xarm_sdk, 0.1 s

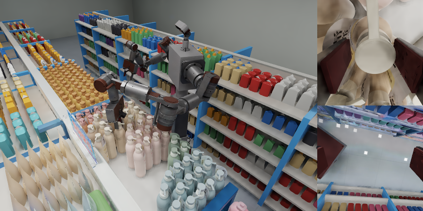R 404 -427 99, 29 3 -96, 60 -79 16, 84. L 535 419 215, 0 0 -100, 39 92 0, 42. Base. Camera 505 1305 932, -19 -80 -56, -97 23 0
right.set_servo_cartesian([404.5, -426.8, 99.2, 170.6, -14.2, 39.5])
right.set_gripper_position(850)
left.set_servo_cartesian([535.4, 419.3, 215.0, 180.0, -0.1, 157.1])
left.set_gripper_position(425)
base.move(0.0, 0.0, 0.0)

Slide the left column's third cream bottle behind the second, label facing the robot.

right.set_servo_cartesian([404.5, -426.7, 99.2, 170.6, -14.1, 39.4])
left.set_servo_cartesian([535.5, 419.5, 210.5, 179.8, -0.2, 157.1])
left.set_gripper_position(207)
base.move(-0.2, 0.0, 0.0)
